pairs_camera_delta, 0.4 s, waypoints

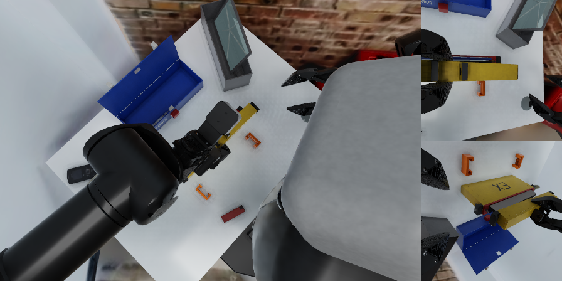R 213 -123 743, -90 15 41, -34 -84 -43, 67. L 20 2 674, 34 -16 93, 70 70 -13, 30. Camera 854, 0 -19 -98

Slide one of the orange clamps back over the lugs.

R: position x=+10 y=-5 z=+17 rotation rx=+13.8 ry=-8.5 rz=+5.4 grip=+1 | L: position x=-20 y=-4 z=+11 rotation rx=+1.1 ry=+1.1 rz=-2.8 grip=-30
